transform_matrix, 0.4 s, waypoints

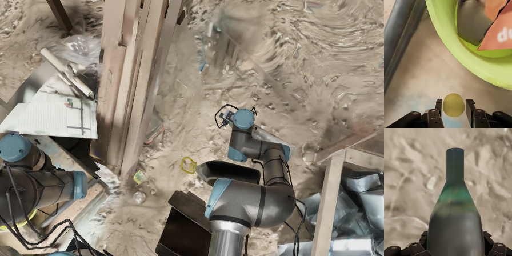R 782 53 32, 26 -2 -97, 96 -8 26, 74. L 217 545 378, 0 1 -100, -17 99 0, 38. Camera 156 -6 1675, 30 15 -94, 45 -89 0
right matrix: 0.085 0.963 0.257 0.782 0.996 -0.081 -0.025 0.053 -0.003 0.258 -0.966 0.032; gripper: 0.074
left matrix: -0.985 -0.172 0.004 0.217 -0.172 0.985 0.006 0.545 -0.005 0.005 -1.000 0.378; gripper: 0.038

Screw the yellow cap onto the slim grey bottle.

right gripper: 0.034
left matrix: -0.985 -0.172 -0.002 0.215 -0.172 0.985 0.000 0.545 0.002 0.000 -1.000 0.377; gripper: 0.000
